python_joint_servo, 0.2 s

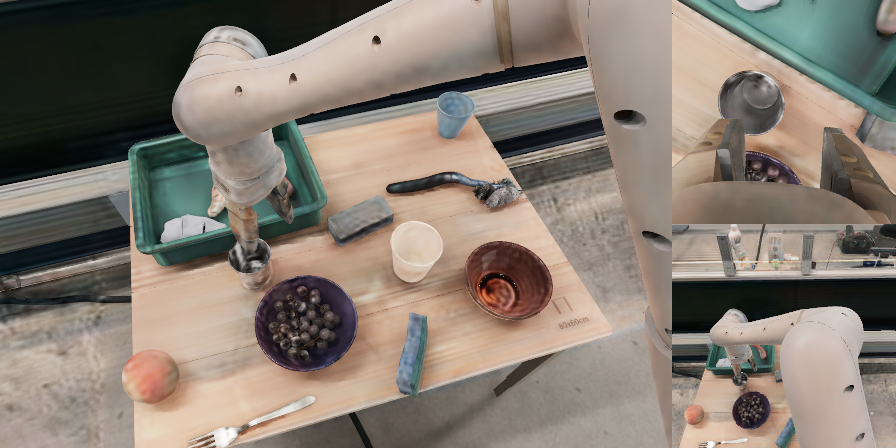R joints 22 40 38 80 -28 69 -143, 595 146 133, 0 0 -100, 49 -87 0, 66. Camera 188 164 736, 53 -18 -83, -32 -95 0
arm.servo_j([0.381, 0.706, 0.663, 1.399, -0.489, 1.200, -2.501])
arm.gripper.move(0.066)

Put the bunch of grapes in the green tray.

arm.servo_j([0.334, 0.649, 0.721, 1.510, -0.498, 1.167, -2.549])
arm.gripper.move(0.063)
